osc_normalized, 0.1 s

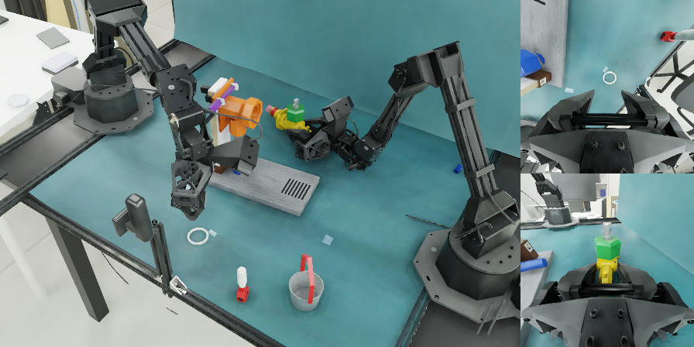R 190 24 30, 21 97 -11, 98 -21 -1, 40. L -200 26 100, -1 0 -100, -89 -46 1, 59. Camera -682 -439 796, 61 40 -69, 55 -84 0

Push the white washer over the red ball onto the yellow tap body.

[0.000, 0.000, 0.000, 0.000, 0.000, 0.000, 1.00, -0.007, 0.000, -0.028, 0.000, 0.000, 0.000, -0.72]
